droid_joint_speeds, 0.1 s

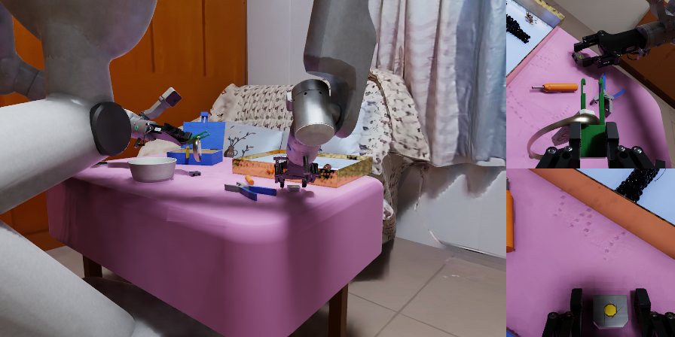R joints 26 81 -120 -92 57 -53 -20, 196 -384 23, 76 30 -58, 36 -93 0, 40. L joints -22 26 63 -68 -48 3 -61, 276 -78 103, -17 -98 -10, -84 9 54, 18. Camera -518 -566 180, 92 35 -17, 36 -93 -1

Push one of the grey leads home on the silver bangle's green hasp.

[-0.02, -0.05, 0.00, 0.05, 0.01, -0.01, 0.00, 0.48, 0.00, 0.00, 0.00, 0.00, 0.00, 0.00, 0.00, 1.00]
